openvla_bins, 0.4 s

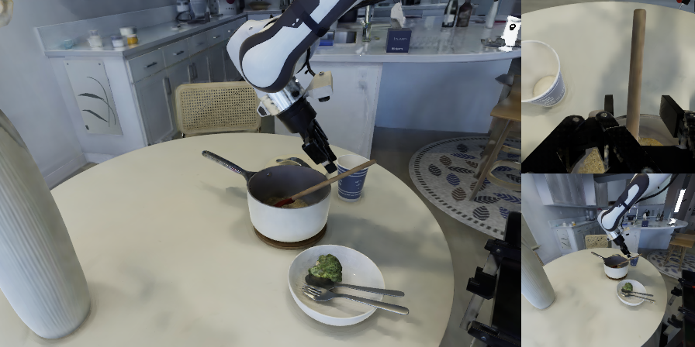R 162 -25 751, 61 74 29, -18 49 -85, 44. Camera 537, -4 -87 -50

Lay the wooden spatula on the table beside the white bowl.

137 139 132 129 129 128 12
